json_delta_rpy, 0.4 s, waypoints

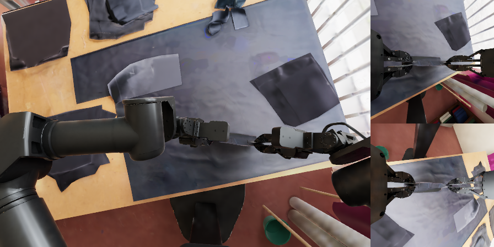R 310 -182 133, -1 50 -87, 99 -10 -6, 9. L 331 -7 139, -8 -40 -91, -99 11 4, 9. Camera 303 3 815, 11 11 -99, 2 -99 -11

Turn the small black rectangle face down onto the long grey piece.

{"right": {"position": {"x": 39.4, "y": 57.5, "z": 48.6}, "rotation": {"roll": 0.5, "pitch": -0.4, "yaw": 1.1}, "grip": 0.00}, "left": {"position": {"x": 34.5, "y": 56.6, "z": 41.1}, "rotation": {"roll": 0.0, "pitch": -0.1, "yaw": 1.1}, "grip": 0.00}}
